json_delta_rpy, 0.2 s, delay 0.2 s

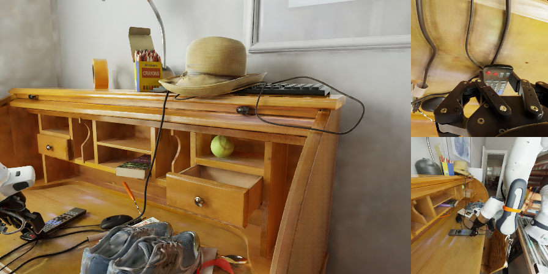R 499 168 24, 42 14 -90, -31 95 1, 51. Camera 223 -653 452, 78 60 -20, 61 -79 1

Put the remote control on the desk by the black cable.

{"arm": {"position": {"x": 0.3, "y": -0.1, "z": 0.2}, "grip": 0.12}}
